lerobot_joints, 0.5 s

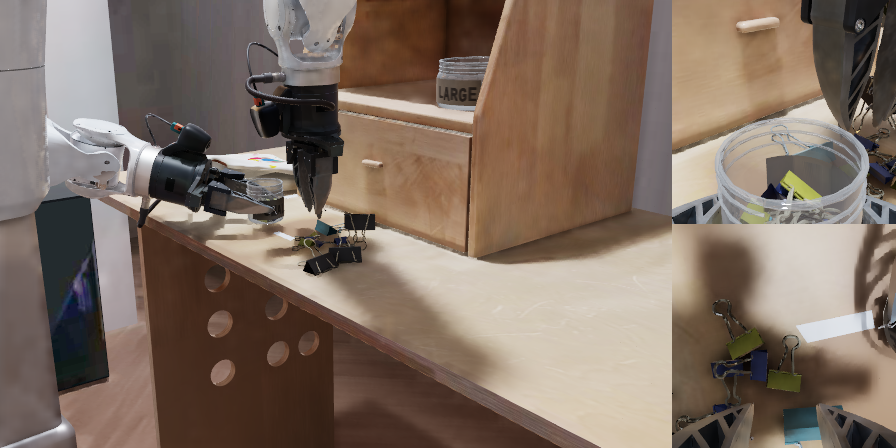R joints 13 -82 -47 -87 12 -9 46, 405 -11 44, 1 1 -100, 21 98 2, 28. L joints 112 -74 -85 -99 -4 -3 -36, 381 73 35, 69 -68 -26, -70 -71 0, 50. Camera -197 -792 323, 61 74 -29, 77 -64 -1
{"right_j1.pos": 13.0, "right_j2.pos": -82.0, "right_j3.pos": -46.7, "right_j4.pos": -86.8, "right_j5.pos": 11.8, "right_j6.pos": -8.9, "right_j7.pos": 45.9, "right_grip.pos": 32, "left_j1.pos": 112.3, "left_j2.pos": -74.2, "left_j3.pos": -84.8, "left_j4.pos": -99.3, "left_j5.pos": -4.2, "left_j6.pos": -3.2, "left_j7.pos": -35.9, "left_grip.pos": 57}

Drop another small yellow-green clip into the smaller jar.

{"right_j1.pos": 11.8, "right_j2.pos": -82.1, "right_j3.pos": -46.9, "right_j4.pos": -86.1, "right_j5.pos": 11.2, "right_j6.pos": -8.6, "right_j7.pos": 45.2, "right_grip.pos": 32, "left_j1.pos": 112.3, "left_j2.pos": -74.2, "left_j3.pos": -84.8, "left_j4.pos": -99.3, "left_j5.pos": -4.2, "left_j6.pos": -3.2, "left_j7.pos": -35.9, "left_grip.pos": 10}
